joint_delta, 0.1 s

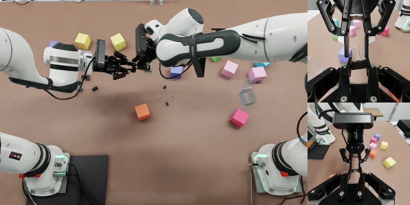R joints 26 24 32 -110 36 158 -71, 389 107 236, -4 64 -77, 100 5 -1, 32. L joints -15 4 -14 -145 -106 124 148, 384 119 212, 4 -94 -34, -100 -5 0, 31. Camera -95 17 1036, 35 1 -94, 0 -100 -1

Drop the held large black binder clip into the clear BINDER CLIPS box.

R497500503498502504489468 L500502501500497498508470
